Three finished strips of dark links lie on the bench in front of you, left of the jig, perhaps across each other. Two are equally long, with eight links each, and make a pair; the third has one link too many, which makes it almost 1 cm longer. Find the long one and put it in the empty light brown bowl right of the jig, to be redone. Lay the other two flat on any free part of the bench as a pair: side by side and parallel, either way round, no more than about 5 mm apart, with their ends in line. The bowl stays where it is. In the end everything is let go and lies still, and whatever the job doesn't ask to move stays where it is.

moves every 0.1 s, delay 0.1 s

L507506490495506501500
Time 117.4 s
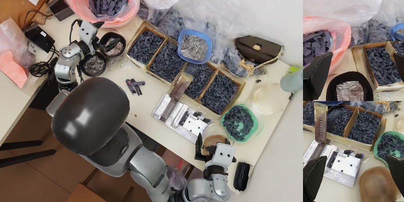C582 R548666249518551584597506476082e511663193 L460672342570532564569492428082e421682280

L514513479490512503500
L519518470487517504492
L520517468487519504492
L520518469488519505491
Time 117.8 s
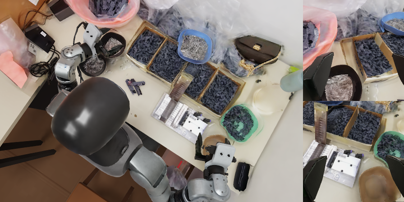C582 R548666249518551584597506476082e511663193 L465677336576540551560486421077e420681281

L519519469488518506495
L519520470489517508493
L518519471491516509495e493492510
L516520473494516511492e493491512
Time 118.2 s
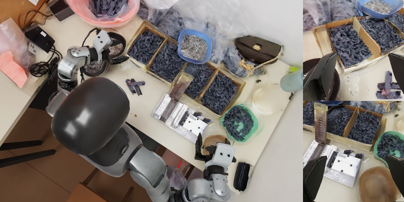C582 R548666249518551584597506476082e511663193 L472683326581551529544479413067e419680284

L515520473496515512495
L515521475499514514492
L513521477501514516495
L511522478503514518492
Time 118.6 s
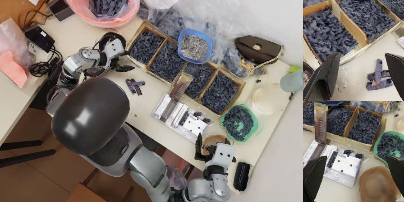C582 R548666249518551584597506476082e511663193 L478690318576564513531481407058e418677288

L511523477503513518495
L510522476502513517492
L508519478501511515495
L505516483501509512500
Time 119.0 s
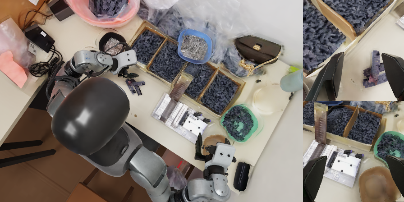C582 R548666249518551584597506476082e511663193 L482697311563578506520491402049e420672296

L503511489500506508500
L502508493501504506495
L502506495502504506495e506493508
L503506495502504506500
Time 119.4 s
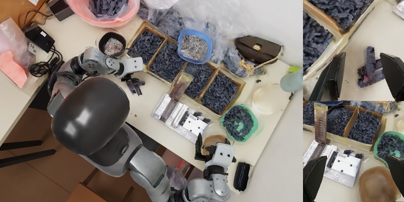C582 R548666249518551584597506476082e511663193 L483701307555584502513494401045e423670300

L503505494501504505500
L504505494500503504500
L503505495501503505500
L503504496501503504500e504490509
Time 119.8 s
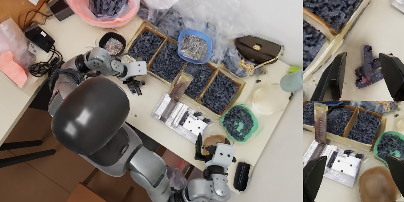C582 R548666249518551584597506476082e511663193 L484703306549587501508496400043e426669302

L502502497500502502500e501491507
L501500499
L503498500
L502497502
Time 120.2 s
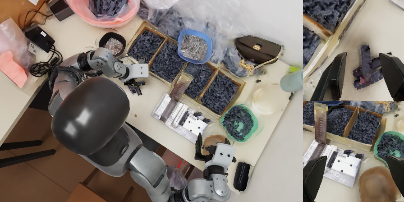C582 R548666249518551584597506476082e511663193 L485704304546589500506497400043e426667304

L501497503
L501497503
L501497503
L502497503
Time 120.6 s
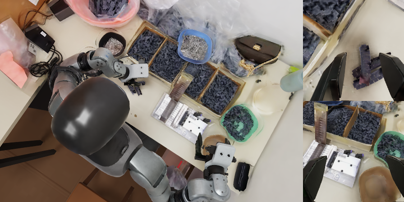C582 R548666249518551584597506476082e511663193 L485704304546589500506497400043e426667304

L501498502
hold
hold
hold
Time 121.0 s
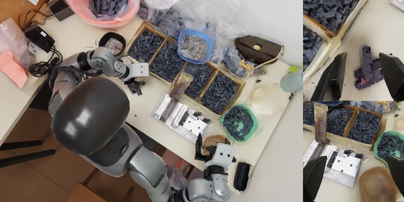C582 R548666249518551584597506476082e511663193 L485703305547588500506497400043e426667304

hold
L494508497500499501493
L489514495500499501493
L487516494
L490513495e481494498
L493510496501500499500e484491500
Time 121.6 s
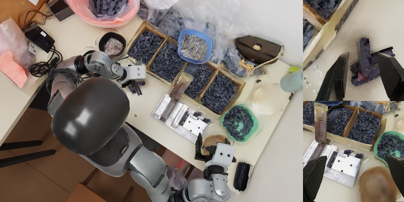C582 R548666249518551584597506476082e511663193 L481707303546589500508496400037e422667302

L494509496
L498508494
L499509497
L499510498
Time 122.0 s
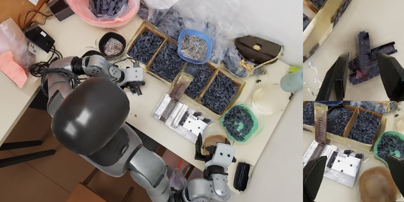C582 R548666249518551584597506476082e511663193 L480710302547588501508497400037e418666301

L498511499
L498510499
L498507499
L498505499
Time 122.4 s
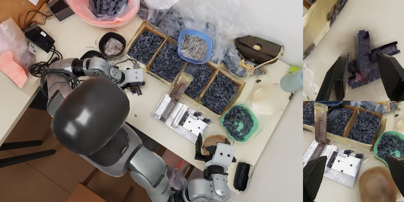C582 R548666249518551584597506476082e511663193 L480712302547588501508497400037e418666301

L498503499
L498503499
L498503499500500501464
L498503499501499501464
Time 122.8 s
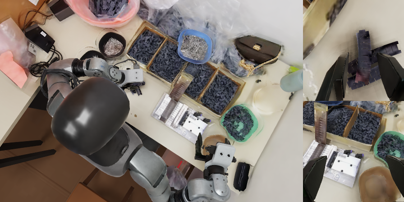C582 R548666249518551584597506476082e511663193 L480713302547588501508497400030e417666301

L498502499500499501478
L498502498500500501480e499497502
L498502498499501501480e499496503
L498502498499501501480
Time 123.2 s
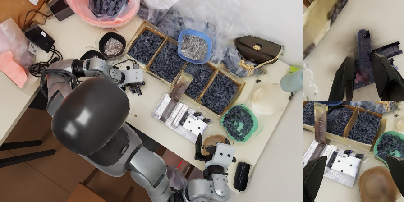C582 R548666249518551584597506476082e511663193 L480713302547588502509498400021e417666301

L499501499
L499501499
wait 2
L499495499
L499489499
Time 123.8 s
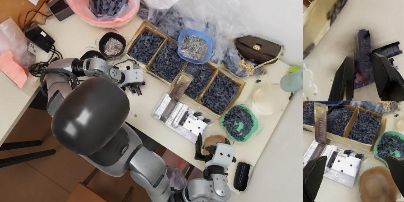C582 R548666249518551584597506476082e511663193 L480713302547588502509497400021e417665301

L499485499500503500490
L501483501501505498490
L499487501502512497490
L497492498501517497490
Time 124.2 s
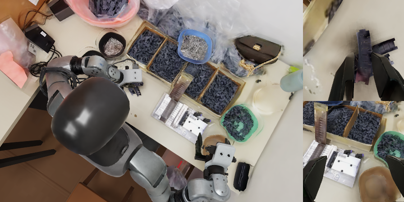C582 R548666249518551584597506476082e511663193 L478710301544590498504496400021e417663302

L497495500502521497490
L498496497501522497490
L498497497502523497490
L497498496501523496490
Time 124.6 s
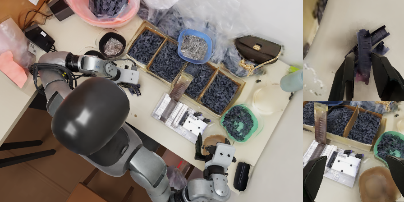C582 R548666249518551584597506476082e511663193 L475710300543589487481495402021e414657304

L497498497501523496490
L496498498501523496490
L496497498502523497490
L495497498502523497490
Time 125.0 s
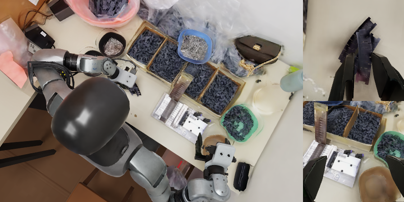C582 R548666249518551584597506476082e511663193 L473710298539588475456494410021e412652305

L495498498502523497490
L494498499502524497490
L497498500502516498490
L497498500502515498490
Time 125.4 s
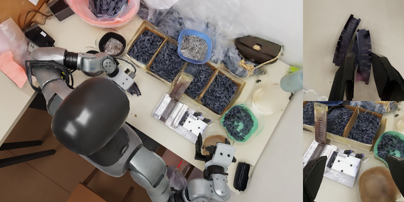C582 R548666249518551584597506476082e511663193 L471710296533588465435494424021e412651305

L496498499501517498490
L497497500501515497490
L497497500501516497490
L496497499501518497490
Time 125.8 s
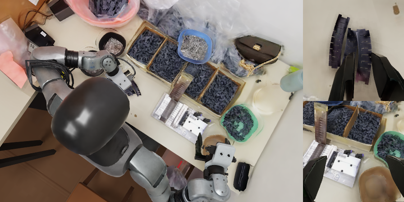C582 R548666249518551584597506476082e511663193 L469711295527588460423494436021e412650306

L497498501502515498490
L500498500501509498490
L502497501501504498490
L503497501501502498490
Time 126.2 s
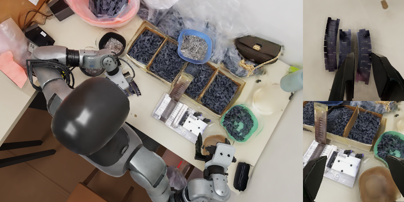C582 R548666249518551584597506476082e511663193 L468711294521588457416494447021e413650306

L503497502502502498490
L503497502502502498490
L502497501
L501498500
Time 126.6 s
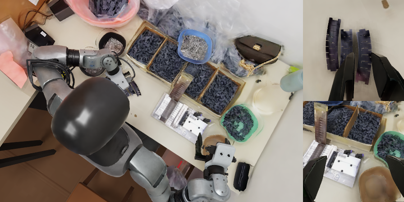C582 R548666249518551584597506476082e511663193 L469711294522588457415496448021e413650306

hold
hold
hold
L502502501498500498490
L503505501496501497490
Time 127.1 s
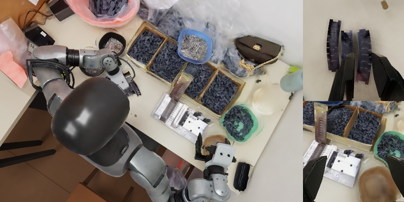C582 R548666249518551584597506476082e511663193 L469710294522588457414497449021e413650306

L502505501496500498490
L501505499
L500504498
L500504498
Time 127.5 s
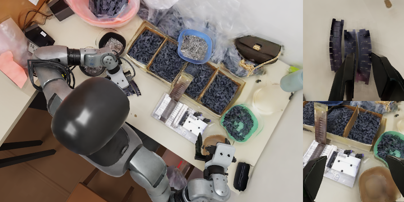C582 R548666249518551584597506476082e511663193 L470711295524586455414498449021e413651306

L499503498
L499502498
L499502498
L499502498
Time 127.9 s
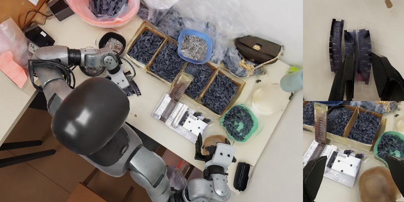C582 R548666249518551584597506476082e511663193 L470712295524586455414498449021e413652306

L499502499
hold
hold
hold
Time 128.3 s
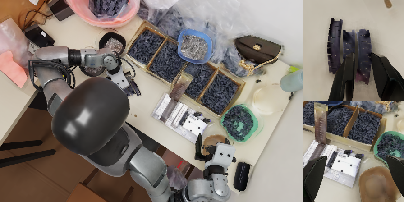C582 R548666249518551584597506476082e511663193 L470712295524586454414497449021e413652306

hold
L500500499
L499500499
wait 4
L500500500500500500514
L500500500500500500509
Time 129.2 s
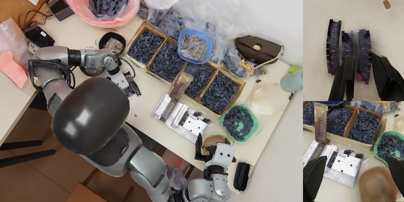C582 R548666249518551584597506476082e511663193 L469712294524586454414497449021e413652306

L500500500500500500507
hold
hold
hold
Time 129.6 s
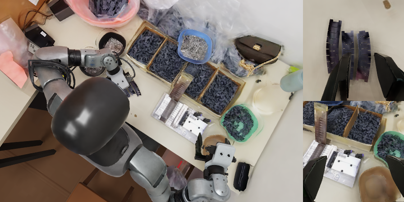C582 R548666249518551584597506476082e511663193 L469712294524586454414497449030e413652306

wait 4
L499501500508499497500
L499502501515499494500
L498503501521499493500
L500503501522499492500
L502502502515499494500
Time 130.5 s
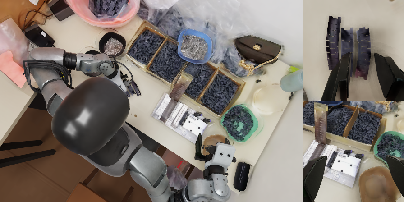C582 R548666249518551584597506476082e511663193 L469713295530591470415511448030e410650305

L504501502507500497500
L505500502
L505500501
L502501502
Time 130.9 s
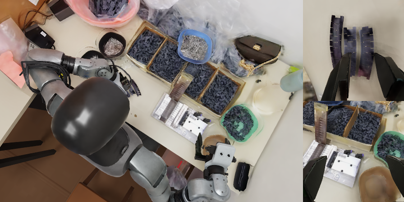C582 R548666249518551584597506476082e511663193 L470712296533592479416519450030e409649304

L501501502
hold
hold
hold
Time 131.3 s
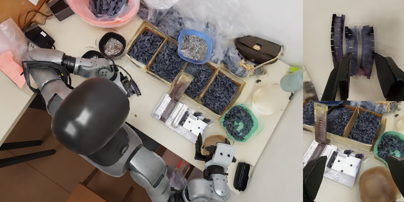C582 R548666249518551584597506476082e511663193 L470713296533592479416518449030e410650304

L501496500498494502500
L501493500496489505500
L505491501494484507494
L509492502494482507494
L516496506494481508483
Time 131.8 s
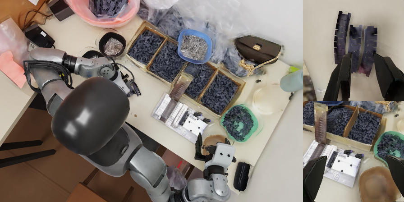C582 R548666249518551584597506476082e511663193 L471711297531593479422512438026e412651305

L520499509493480509486
L519503511494482508489
L513506511495484508495
L506509507498491505500
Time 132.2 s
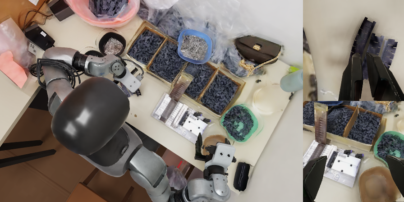C582 R548666249518551584597506476082e511663193 L477711299527594478436501423006e419655308

L502510504499496502500
L501507501
L505504497
L507504493
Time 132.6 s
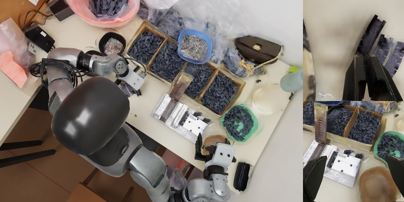C582 R548666249518551584597506476082e511663193 L478713300526594477440498420003e422657308

L509504490
L509504488
L509504487
L508503488
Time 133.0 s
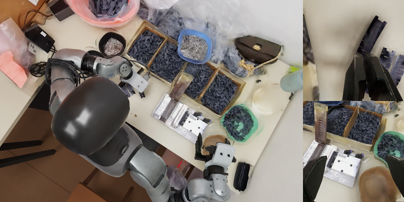C582 R548666249518551584597506476082e511663193 L483713298528594478440499420003e426659308

L506503489
L503504491
L501504493
L501504493
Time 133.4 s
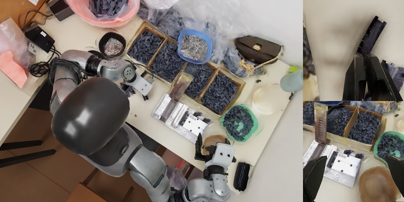C582 R548666249518551584597506476082e511663193 L486713296528594479440500420003e430661308

L502503492
L503503491
L502504491
L500504493
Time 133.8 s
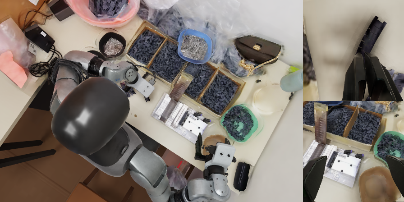C582 R548666249518551584597506476082e511663193 L488713294528594479440500420003e432662308

L498504495
L497503497
L497503497
L497503497
L497504497
L497504496
L497503496
L497503496
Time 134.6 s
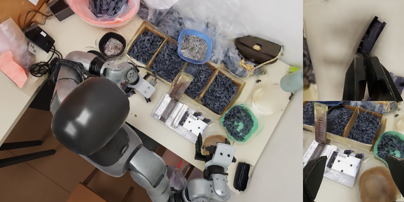C582 R548666249518551584597506476082e511663193 L488713293528594479440500420003e433663308

L497504497
L497504497
L497504497
L497503496
L497492498
L497481499
L488474507499500501512
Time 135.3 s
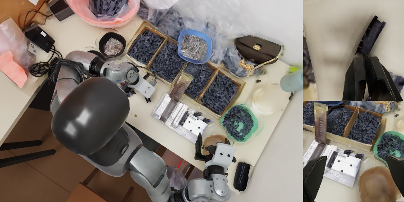C582 R548666249518551584597506476082e511663193 L488712293526594479440498420003e433662308

L483471516500499499512
L474476522500499500525
L475478520499501498519
L474481520499502498510
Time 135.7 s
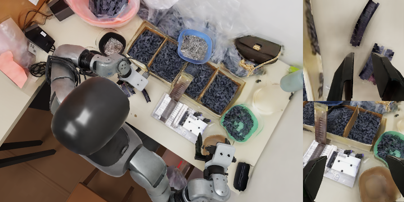C582 R548666249518551584597506476082e511663193 L479704300524595480442497418027e425655310

L474482519499502498520
L475482519499502498519
L477483519499501498511
L486488514
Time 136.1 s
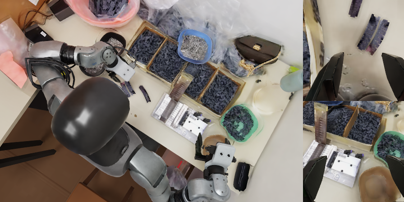C582 R548666249518551584597506476082e511663193 L468699307524595479442497419051e413645307

L489489512499501497519
L489491511500501498519
L488491513500500499510
L492492510
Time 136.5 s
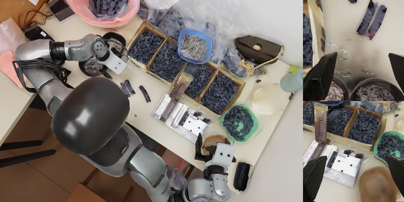C582 R548666249518551584597506476082e511663193 L462696311525594479441497419069e407640304

L492494508
L493495507
L494495506
L495495507
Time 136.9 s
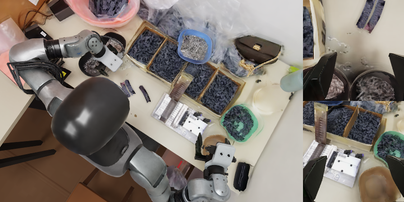C582 R548666249518551584597506476082e511663193 L459694313525594478440497420070e405637302

L494495507
L495496506
L497497505
L499498503
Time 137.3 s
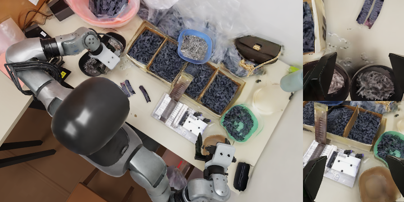C582 R548666249518551584597506476082e511663193 L457693314525594478440497420070e405635301

L499498502
L500498502
L500498502
hold
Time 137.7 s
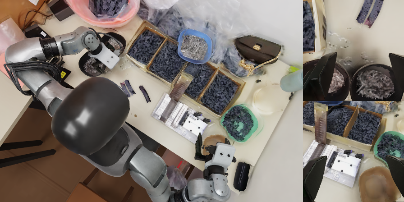C582 R548666249518551584597506476082e511663193 L457693315525594478440497420070e404635301

hold
hold
hold
hold
